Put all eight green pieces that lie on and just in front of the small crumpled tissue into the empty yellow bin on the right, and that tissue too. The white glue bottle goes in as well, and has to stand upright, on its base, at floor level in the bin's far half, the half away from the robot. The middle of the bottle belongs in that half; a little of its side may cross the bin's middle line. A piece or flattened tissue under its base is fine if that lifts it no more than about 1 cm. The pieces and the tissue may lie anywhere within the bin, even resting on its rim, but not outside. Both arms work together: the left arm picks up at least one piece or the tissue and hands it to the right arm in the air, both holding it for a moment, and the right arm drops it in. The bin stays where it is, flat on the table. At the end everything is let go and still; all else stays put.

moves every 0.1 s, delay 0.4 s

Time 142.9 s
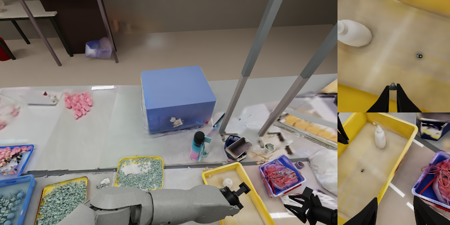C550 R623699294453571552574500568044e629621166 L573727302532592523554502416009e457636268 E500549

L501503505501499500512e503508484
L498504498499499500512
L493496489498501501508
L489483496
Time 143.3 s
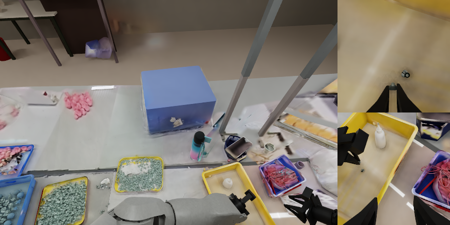C550 R623699294453571552574500568044e629621166 L581740297531593521554501416009e471639262 E500549

L477465503
L462455510
L447466514499494501540
L439481516497489503540
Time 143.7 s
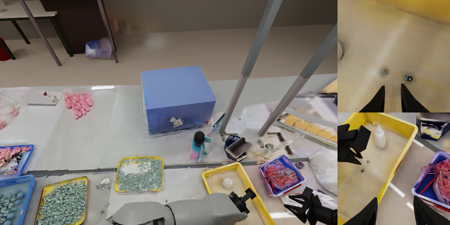C550 R623699294453571552574500568044e629621166 L581738297532593521554501416019e469641260 E500549

L430498514495487504538
L428507505494488503519
L424511504494488504508e447492490
L422509508495487504500e448488494
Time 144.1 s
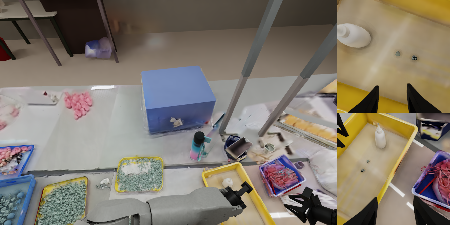C550 R623699294453571552574500568044e629621166 L569722301531592522558500419043e452640260 E500549

L424505514496486503500
L424502519497486504500
L425504515496486504500
L426507508494487503500e457482492
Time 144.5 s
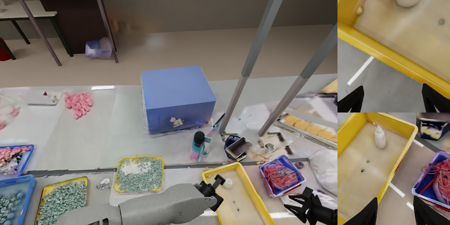C550 R623699294453571552574500568044e629621166 L545723304524595519570496429071e435640256 E500549

L426508505494487503500e458479494
L423505512495487504500
L423501518497486504500
L424501518497486504500
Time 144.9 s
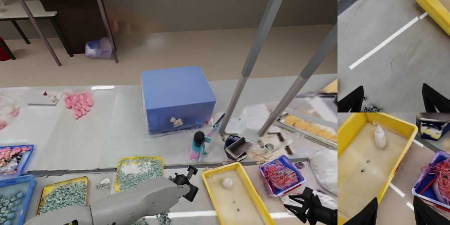C550 R623699294453571552574500568044e629621166 L514723312517597518584495447071e416634252 E500549

L424505512495487504500
L425506509495487503500
L425506508495486503500
L424505509494485504500e476479497
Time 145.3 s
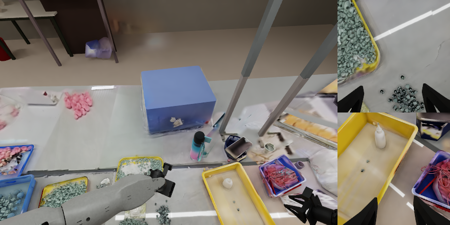C550 R623699294453571552574500568044e629621166 L486725316511599513593495463071e402626249 E500549

L425507511495486504500e480480501
L426506515496488504500
L427507517498491503500
L428510515499494501500
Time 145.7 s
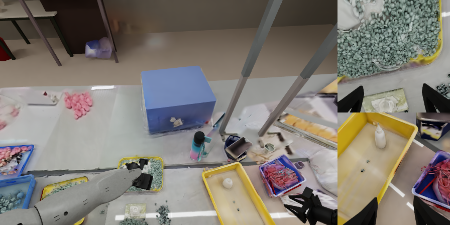C550 R623699294453571552574500568044e629621166 L458726320505600508598496482071e392620246 E500549

L430513513499495502500
L432514511498494503500
L451511508498496502500
L468508506499497501500
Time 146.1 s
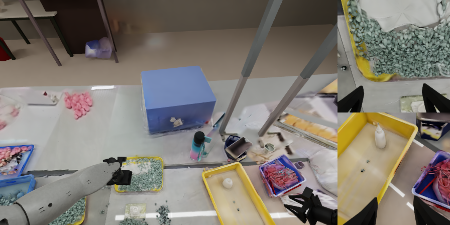C550 R623699294453571552574500568044e629621166 L431730325502600503600498497071e386614246 E500549

L488506504e501495510
L496505502e501495511
L499502506
L497501510
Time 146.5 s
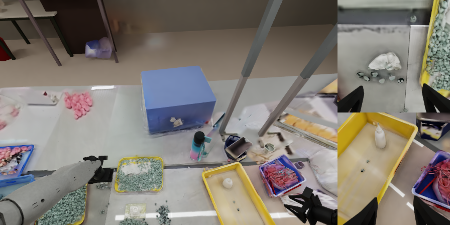C550 R623699294453571552574500568044e629621166 L406736328499600501600501504071e385612247 E500549

L496504506
L498506502
L500507501e504499508
L501507500e503498509
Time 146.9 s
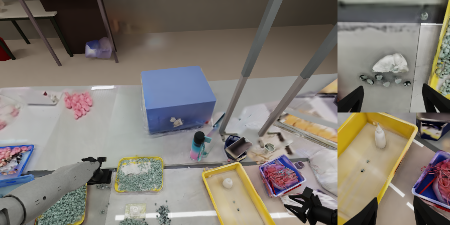C550 R623699294453571552574500568044e629621166 L405739328499600500600501504071e386611250 E500549

L501504504
L500502508
L500501505
hold
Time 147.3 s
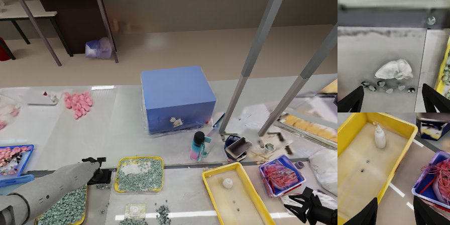C550 R623699294453571552574500568044e629621166 L404742327499600500600501504071e387612252 E500549

hold
hold
L500502501
L500504501
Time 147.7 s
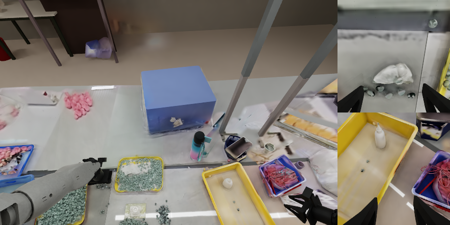C550 R623699294453571552574500568044e629621166 L404743329499600500600501505071e388612253 E500549

L501505501
L502506500
L502506500
L501506500e504499508
L501505499e503498508
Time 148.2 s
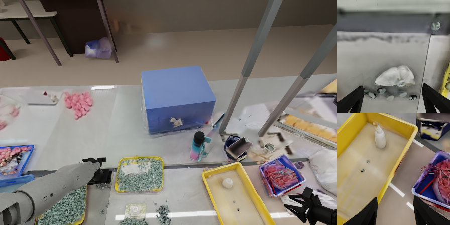C550 R623699294453571552574500568044e629621166 L403744329499600501600501505071e389613254 E500549

L501501503
L501499506
L501501503
L501502500
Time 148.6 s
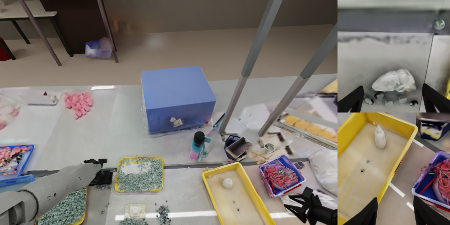C550 R623699294453571552574500568044e629621166 L404747328499600500600501504071e390613255 E500549

L501502500
L501503499500500500473
L501503498500500500473
L500502499499500501485e501498504
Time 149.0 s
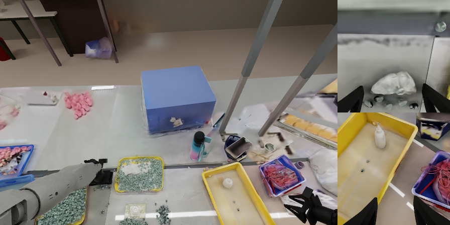C550 R623699294453571552574500568044e629621166 L404747329499600500600501505071e391613256 E500549

L499501499499500501491e500497505
L499501499500500501491
L499500500500500500491
L499501499
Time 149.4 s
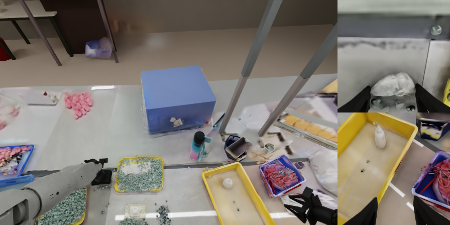C550 R623699294453571552574500568044e629621166 L405748330500600501600500505054e392613257 E500549

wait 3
R490500504500500502500 L497496501
R479500509500500504500 L494492503
R459500518500500507500 L495482502
R446498525500500510500 L496473502
R438496530501500512500 L508460505502497497490
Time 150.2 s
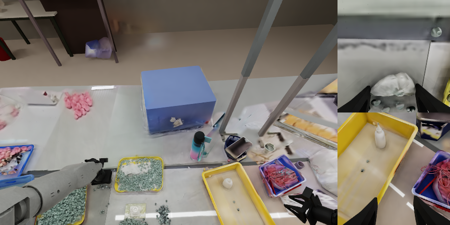C550 R623700294453571552574500568044e629622166 L404748330500600500600500505054e391612258 E500549

R438495532502500511500 L520452509503494494490
R438496532502500511500 L540453511504490488490
R437496532501501512500 L551458513505488486490
R438497533501501512500 L553468511505490488490
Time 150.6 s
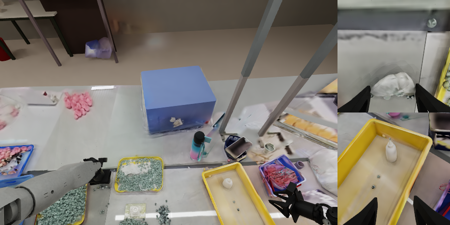C550 R604703296446567551574509566044e620629167 L403744329500600500600501503054e384611256 E500549

R439498532501501512500 L550477506503492489490
R439498531501501512500 L543486504504489487490
R439498531501501512500 L540488506505485483490
R438498531500501511500 L543489507506484482490
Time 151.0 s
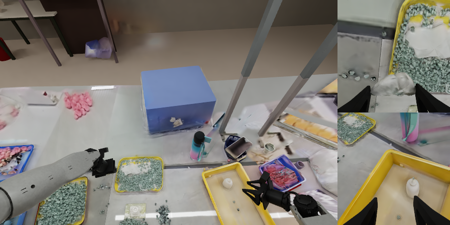C550 R578702308436557552572519567044e609639176 L418725336514599508597485518054e377605252 E500549

R437498531500501511500 L548490508506484482490e509523480
R436497531501501512500 L553489509506484481490e514530477
R437497531501501512500 L561490509506482478490e519536476
R437497531500501512500 L569491505506481476490e524540474
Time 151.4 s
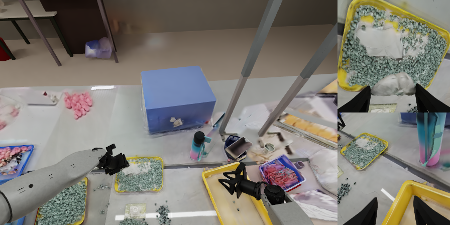C550 R553703319428546552568530567044e595648186 L437718339531593519587464533054e377607250 E500549

R437497531500501512500 L571492504506481476490e530543473
R448497527501500510500 L570491505507480476490e536545472
R457497521501500508500 L569490506507480476490e542546471
R472498514500501506500 L563491505506483478490e545544473
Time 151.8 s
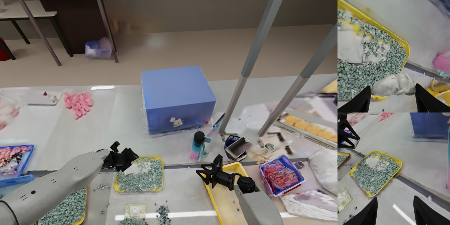C550 R528704330422535553563540566044e579653198 L452712346545582535568443546054e381615244 E500549

R484499510500501504500 L558493503504485481490e548540474
R491500505 L543496500503490487490
R494501503 L529497500502493491490
R497500502e505500504 L514497501501496495490e526517484
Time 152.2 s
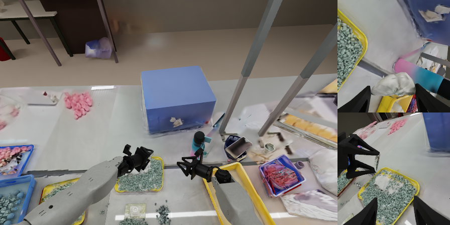C550 R507702340419524553557547567044e566655208 L474708351554563555537423552054e393629235 E500549

Re507500502 L504495506502497497490e526516482
L505497502501498497490
R505500502 L511504491
R504500501 L504503494
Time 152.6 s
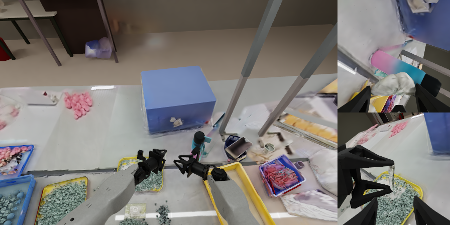C550 R504703342419522554557549566044e563655211 L490707351556552564516417553054e406640228 E500549

hold
L498497502
L499497501
hold
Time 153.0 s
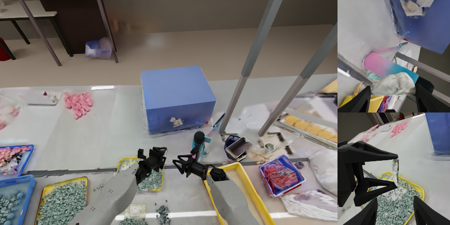C550 R503703342418522554556549566044e564655211 L491706352556550567513416552054e412644225 E500549

hold
hold
hold
R492501504
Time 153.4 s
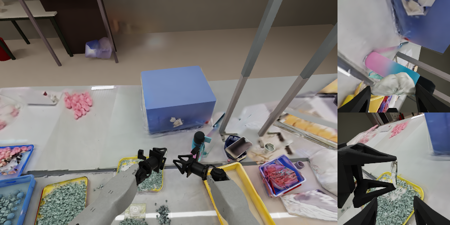C550 R504703342418521554557549566044e564655212 L491706351556550566513416552054e412644224 E500549

R486502509
R477502515
R470500519
R469499518
R474500515e492497522
R483502511e499498517
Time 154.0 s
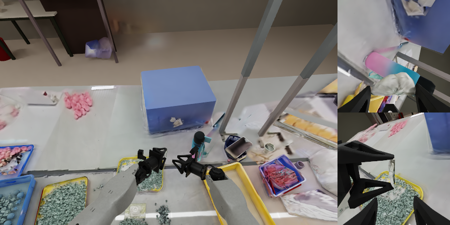C550 R502705344419522554557549566044e563655214 L491706351556550566513416552054e412644224 E500549

R491502508
R500503508
R497502504
R497501501500500501463
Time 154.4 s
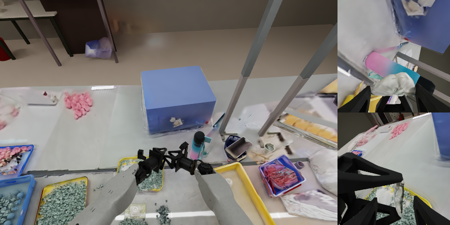C550 R489704350418521553556549567044e558654222 L491706351556550566513416552054e412644224 E500549

R499500500500500501463e507500503
R500500501500500500478e508500503
hold
hold
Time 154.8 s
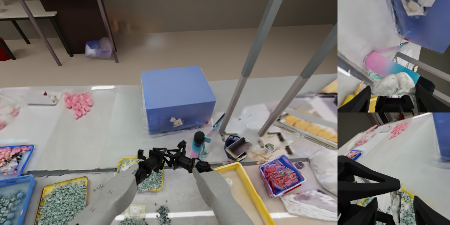C550 R490704354418522552556549567037e561651227 L492704353555550567512416552054e416642225 E500549

hold
hold
L500501500500500501518
L500500500500500501518
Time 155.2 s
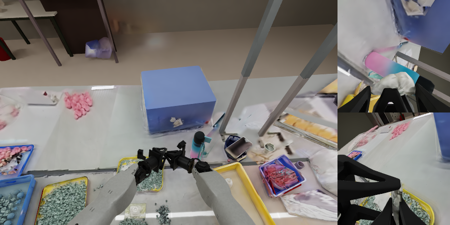C550 R489704353417521552555549567007e562651228 L492704353555549567512416552054e415642225 E500549

L493494493500500500513e507505481
L486489484e504505470
L480492473500501500460
Re508500502 L480502463499505501460
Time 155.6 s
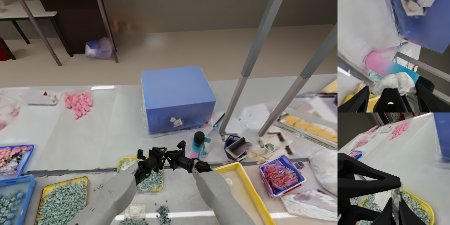C550 R489704354417521552555549567007e562651228 L492704353555550567512416552063e415642224 E500549

R509498493e515501494 L477506475501513507471e482492484
R521495488 L479505490505519512492e484491502
R537495480 L483505498506521513500
R543501468 L486504498506523511500
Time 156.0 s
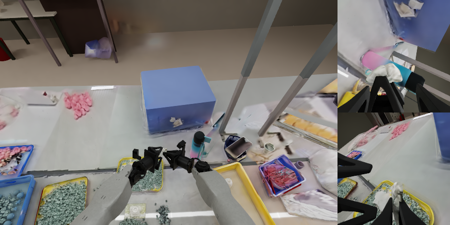C550 R487705352418521554556549566007e560653225 L485700347557548567513415550046e411644217 E500549

R546509463496500492500 L477506500507522513500
R545513464494500485500 L471509500507521514500
R549509462495500483500 L474507500506522513500
R553509458496500483500 L476508499506522513500
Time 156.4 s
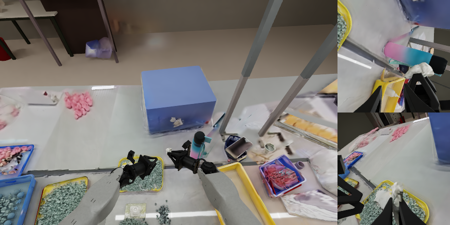C550 R497699350417520553555548568007e571652222 L481702341565554554537416539026e407638216 E500549

R558511456496500483500 L476507500506522513500
R559515453495499483500 L476507500506522512500
R557515452494499482500 L474506501506521512500
R556513453495500482500 L474506502506521513500
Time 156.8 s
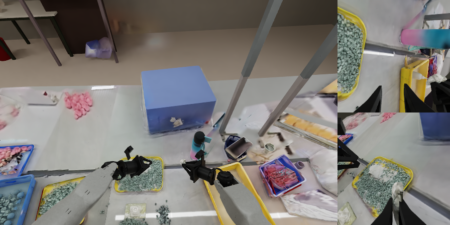C550 R516703336423538551564541565007e586651207 L472707339569562537562423515026e398631225 E500549

R555510455495500483500 L475506501506522513500e484476529
R555512453494499483500 L476505502507522513500e486475529
R555512453495499483500 L474504503508523513500
R555511454495499483500 L472504506508522513500
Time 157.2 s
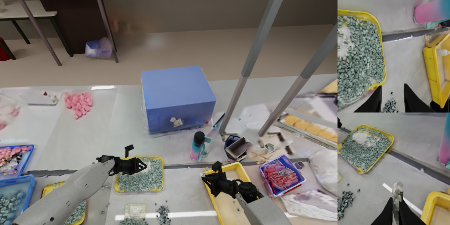C550 R540707320436559549573528563007e603645193 L464712336567572520574435487026e392624235 E500549

R551514455494500482500 L474504505507521513500
R548517458493500480500 L477504504507521512500
R541527463496499488500 L479505502507522512500
R537536467498499497500 L479505502507521512500
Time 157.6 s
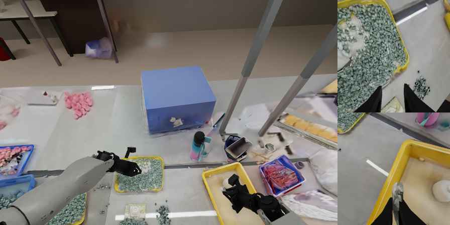C550 R563711304453576545578513561007e617636181 L456717333557582505575450457026e388617244 E500549

R533548471 L480504502507521512500
R527553473 L481504502506521512500
R515539482 L482504501506522512500
R510525491 L484504502506522511500
